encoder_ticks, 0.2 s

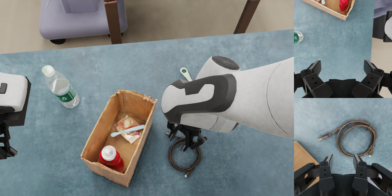R joints 19 6 0 -150 34 142 -4, 348 -75 73, -25 28 -93, -77 -64 2, 42. L joints 5 -39 8 -153 6 112 54, 321 332 307, -3 1 -100, -100 1 3, 85. Camera 84 49 866, 48 -4 -88, -9 -100 0
2267,2120,2050,345,2432,3665,1999,42,2102,1602,2135,311,2122,3320,2657,85

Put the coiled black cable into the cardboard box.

2258,2152,2051,370,2461,3664,1962,42,2102,1602,2135,311,2122,3320,2657,85
